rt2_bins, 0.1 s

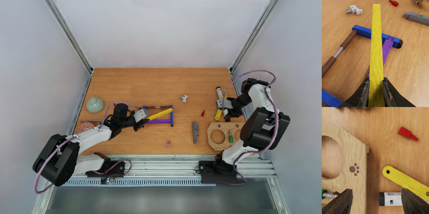R 277 -363 131, -1 29 -96, 100 3 0, 54. L 253 83 108, 37 -77 -52, -90 -43 -2, 14. Camera -107 4 858, 51 0 -86, 0 -100 0

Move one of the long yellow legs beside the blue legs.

0 128 128 128 128 128 128 107 119 137 126 128 129 119 255
